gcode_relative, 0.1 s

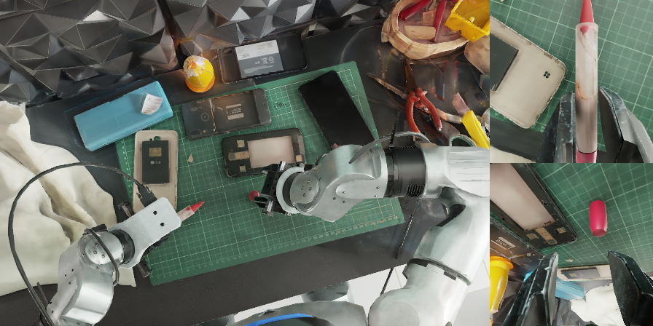R 228 -47 69, 28 35 -89, -83 55 -5, 37. L 208 124 40, 15 -47 -87, -95 -30 0, 15. Camera 145 5 822, 16 -5 -99, -27 -96 0

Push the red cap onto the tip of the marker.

T1 G91 G1 X-2.4 Y-0.8 Z-0.4 A-0.2 B0.1 C0.6 S36.9
T2 G91 G1 X0.0 Y0.0 Z0.0 A0.0 B0.0 C0.0 S0.0
